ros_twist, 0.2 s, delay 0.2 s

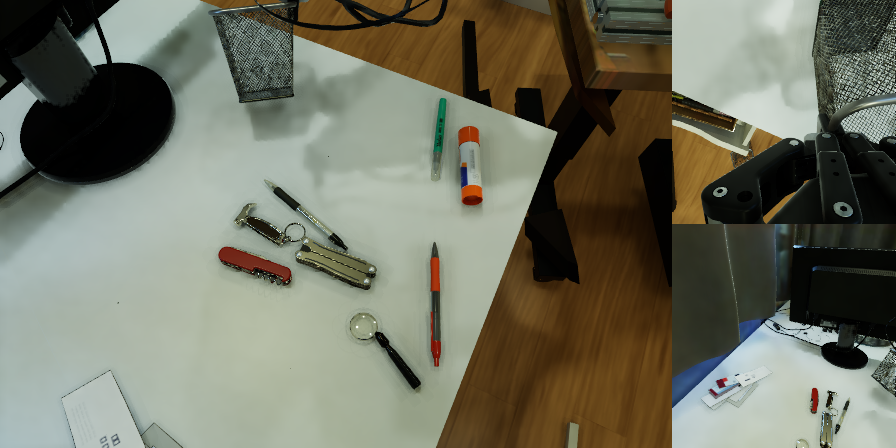R 306 -489 125, -2 -10 -99, 12 -99 9, 3. Camera 811 -398 544, -46 -4 -89, -8 100 0

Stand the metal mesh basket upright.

twist: {linear: {x: 0.034, y: 0.017, z: 0.002}, angular: {x: -0.20, y: 0.66, z: 0.12}}
gripper: {position: 0.000}
